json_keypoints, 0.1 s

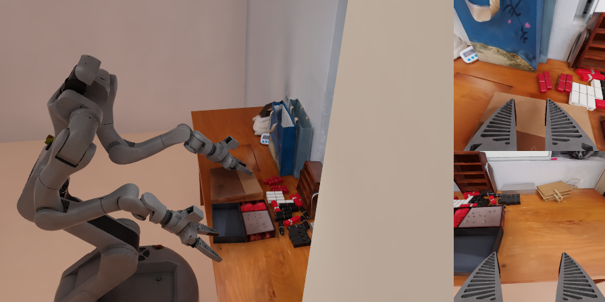R 425 -228 88, 74 0 -67, 0 -100 0, 119. L 601 248 88, 70 25 -67, 33 -94 0, 59. Base. Camera 343 -1397 1328, 8 82 -56, 100 -10 0
{"right": {"points": [335.8, -227.2, 169.0, 424.9, -158.1, 88.3, 424.3, -297.2, 88.3]}, "left": {"points": [516.6, 218.1, 168.5, 613.8, 210.4, 88.1, 587.3, 285.1, 88.0]}, "base": [0.0, 0.0, 0.000]}

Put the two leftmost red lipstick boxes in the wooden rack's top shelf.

{"right": {"points": [335.7, -227.2, 168.9, 424.9, -158.1, 88.3, 424.3, -297.0, 88.3]}, "left": {"points": [516.5, 218.3, 168.5, 613.9, 210.1, 88.1, 587.0, 285.8, 88.0]}, "base": [7.9, -5.7, 0.000]}
